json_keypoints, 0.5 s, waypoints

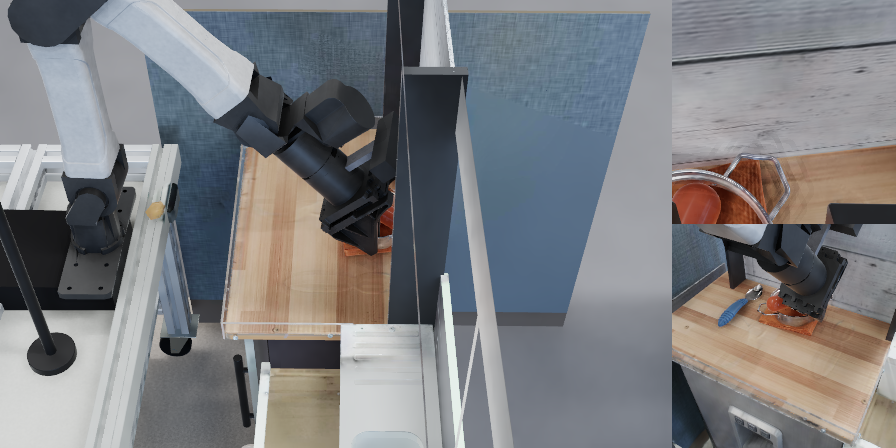R 364 -26 20, 68 -10 -73, -14 -99 0, 20. Camera 329 -830 881, -1 70 -72, 100 1 0
{"arm": {"points": [282.2, -14.0, 107.3, 366.8, -5.9, 20.2, 361.1, -45.4, 20.2]}}

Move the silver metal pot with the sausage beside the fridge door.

{"arm": {"points": [280.5, -14.1, 105.5, 363.2, -14.9, 17.9, 360.5, -34.7, 17.9]}}
